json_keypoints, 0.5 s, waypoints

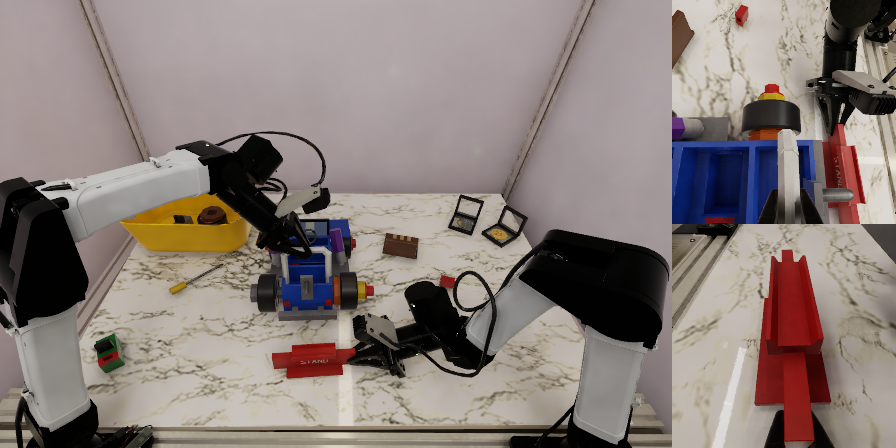R 168 -41 21, -7 91 -41, 100 7 -1, 11. L 294 55 192, -13 -69 -71, -98 -4 22, 12. Camera -161 -1 647, 76 0 -65, 0 -100 1
{"right": {"points": [176.2, -150.0, 70.4, 152.6, -42.2, 20.7, 183.5, -40.0, 20.5]}, "left": {"points": [309.7, 137.4, 277.7, 278.8, 54.2, 195.4, 310.1, 55.6, 188.5]}}

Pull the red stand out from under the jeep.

{"right": {"points": [174.5, -146.2, 70.4, 157.7, -37.3, 21.9, 177.7, -36.1, 21.7]}, "left": {"points": [309.9, 139.3, 284.6, 284.8, 53.8, 203.7, 304.3, 54.5, 199.3]}}
